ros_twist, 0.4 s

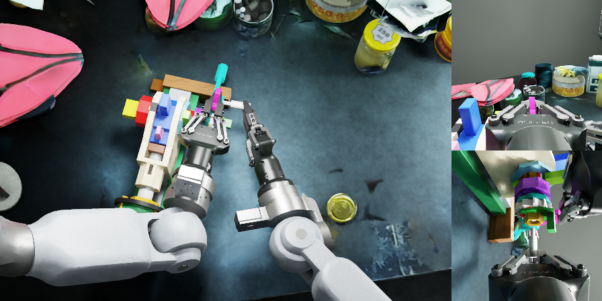R 534 -112 107, 99 7 -14, 15 -11 98, 14. L 549 -61 164, 87 -44 -23, -46 -89 -6, 10. Camera 91 33 1278, 30 -7 -95, -23 -97 0

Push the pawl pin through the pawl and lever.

right_twist: {linear: {x: -0.009, y: -0.009, z: -0.010}, angular: {x: 0.06, y: 0.23, z: -0.07}}
right_gripper: {position: 0.000}
left_twist: {linear: {x: -0.001, y: -0.003, z: 0.000}, angular: {x: 0.00, y: 0.00, z: 0.00}}
left_gripper: {position: 0.000}
